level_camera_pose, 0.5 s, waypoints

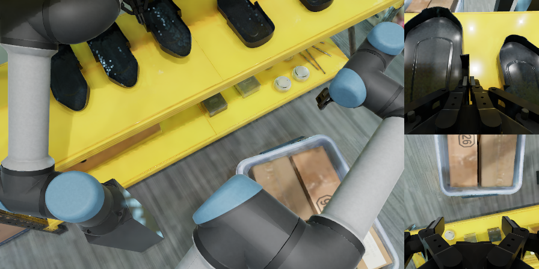R 394 818 442, 0 100 0, -95 0 -31, 85. L -222 887 824, 31 77 -57, -88 0 -48, 3. Camera 1004, 0 92 38, 100 0 0
R599704361500600500405500469085 L445722456531577443412500452003

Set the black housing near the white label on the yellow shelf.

L445729456531577444412500452000
